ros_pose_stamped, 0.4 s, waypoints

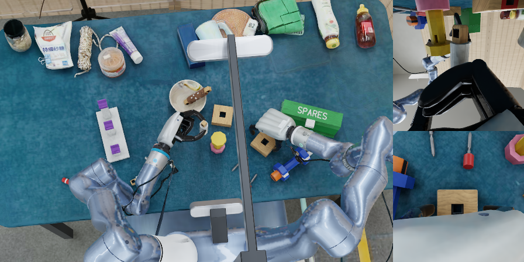R 354 -185 26, -24 24 -94, 70 71 0, 77, tips -10 79 132, -22 142 146, -25 79 89, -39 79 74, -58 82 68. L 386 2 107, -2 -100 5, 100 -2 7, 23, tips 3 97 119, 24 116 143, 24 77 86, 39 75 74, 56 75 66. Camera -133 70 1474, 35 -3 -94, -8 -100 0
right_pose: {position: {x: 0.3535, y: -0.1854, z: 0.0263}, orientation: {x: -0.375, y: -0.911, z: -0.065, w: 0.160}}
right_gripper: {position: 0.0768}
right_thumb: {thumb_x: -0.0097, thumb_y: 0.0793, thumb_z: 0.1323}
right_index: {index_x: -0.0222, index_y: 0.1418, index_z: 0.1462}
right_middle: {middle_x: -0.0247, middle_y: 0.0792, middle_z: 0.0888}
right_ring: {ring_x: -0.0391, ring_y: 0.0793, ring_z: 0.0738}
right_little: {little_x: -0.0575, little_y: 0.0823, little_z: 0.0680}
left_pose: {position: {x: 0.3864, y: 0.0023, z: 0.1074}, orientation: {x: 0.509, y: 0.465, z: -0.501, w: 0.523}}
left_gripper: {position: 0.0232}
left_thumb: {thumb_x: 0.0027, thumb_y: 0.0968, thumb_z: 0.1191}
left_index: {index_x: 0.0239, index_y: 0.1164, index_z: 0.1433}
left_middle: {middle_x: 0.0241, middle_y: 0.0772, middle_z: 0.0863}
left_ring: {ring_x: 0.0394, ring_y: 0.0746, ring_z: 0.0742}
left_little: {little_x: 0.0562, little_y: 0.0755, little_z: 0.0659}

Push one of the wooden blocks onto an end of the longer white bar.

right_pose: {position: {x: 0.3524, y: -0.1867, z: 0.0130}, orientation: {x: -0.375, y: -0.911, z: -0.064, w: 0.161}}
right_gripper: {position: 0.0844}
right_thumb: {thumb_x: -0.0097, thumb_y: 0.0797, thumb_z: 0.1320}
right_index: {index_x: -0.0222, index_y: 0.1413, index_z: 0.1463}
right_middle: {middle_x: -0.0247, middle_y: 0.0792, middle_z: 0.0887}
left_pose: {position: {x: 0.3863, y: 0.0021, z: 0.1074}, orientation: {x: 0.509, y: 0.465, z: -0.500, w: 0.523}}
left_gripper: {position: 0.0000}
left_thumb: {thumb_x: 0.0027, thumb_y: 0.0968, thumb_z: 0.1192}
left_index: {index_x: 0.0239, index_y: 0.1164, index_z: 0.1432}
